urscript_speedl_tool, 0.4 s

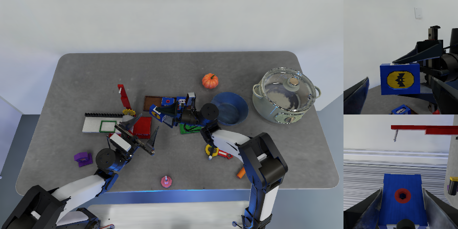R -49 680 368, -99 -12 12, -12 99 1, 46. L -82 671 323, 60 -17 78, 80 12 -59, 74. Camera 914, 0 88 47, 100 0 0

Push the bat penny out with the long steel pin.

speedl(in_tool([-0.012, 0.030, -0.018, -0.25, 0.07, -0.62]), a=5) # right
rq_move(254) # right
speedl(in_tool([0.018, 0.060, -0.039, -0.27, -0.59, 0.09]), a=5) # left
rq_move(158) # left
